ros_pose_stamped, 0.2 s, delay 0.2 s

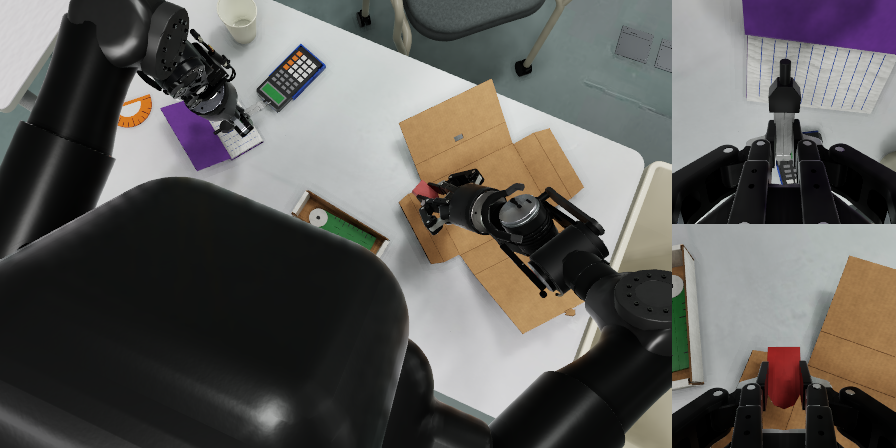R 356 -115 89, 15 51 -84, 96 -30 -1, 28. L 344 270 79, 20 -9 -98, 43 90 1, 16. Camera 89 -55 1047, 15 7 -99, 44 -90 0
right_pose: {position: {x: 0.3562, y: -0.1146, z: 0.0887}, orientation: {x: -0.774, y: -0.569, z: -0.221, w: 0.170}}
right_gripper: {position: 0.0277}
left_pose: {position: {x: 0.3439, y: 0.2697, z: 0.0786}, orientation: {x: 0.219, y: 0.969, z: -0.022, w: 0.110}}
left_gripper: {position: 0.0155}

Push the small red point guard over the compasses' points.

right_pose: {position: {x: 0.2977, y: -0.0451, z: 0.1011}, orientation: {x: -0.657, y: -0.686, z: -0.214, w: 0.227}}
right_gripper: {position: 0.0119}
left_pose: {position: {x: 0.3136, y: 0.1502, z: 0.0923}, orientation: {x: 0.506, y: 0.848, z: -0.104, w: 0.120}}
left_gripper: {position: 0.0000}
